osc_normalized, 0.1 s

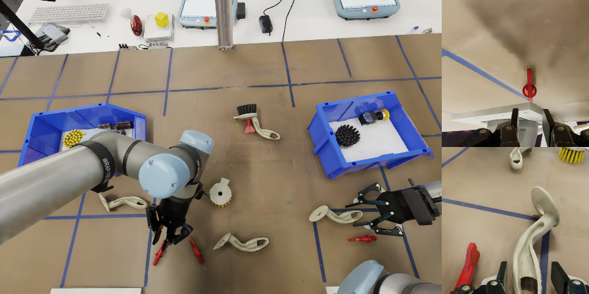R 295 -352 24, -12 78 -61, 98 20 7, 49. L 234 188 58, -68 40 -61, -51 -86 0, 28. Camera 227 -10 687, 41 4 -91, -2 -100 -6

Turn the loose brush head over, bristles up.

[0.014, -0.030, 0.085, -0.028, -0.016, 0.008, -0.96, 0.070, -0.031, 0.094, -0.023, 0.023, 0.029, -0.51]
